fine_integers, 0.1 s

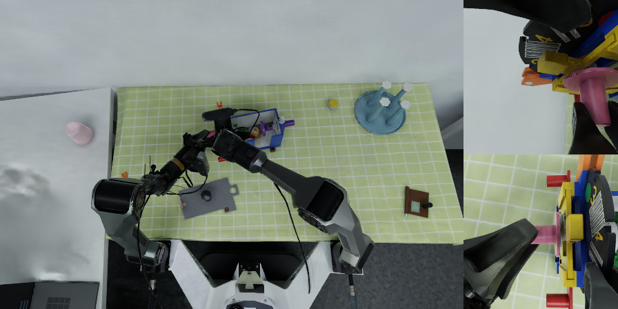R 351 67 161, 46 9 -89, 19 -98 0, 5. L 371 135 118, 78 -58 -23, -33 -7 -94, 19. Camera -4 -1 999, 33 5 -94, 0 -100 -6
35072,6688,16123,-29957,-2835,-7387,496,37126,13545,11838,-12181,18090,-16369,1941

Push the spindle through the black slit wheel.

35084,6657,16120,-29970,-2851,-7397,1756,37251,13514,12055,-12114,17988,-16457,771
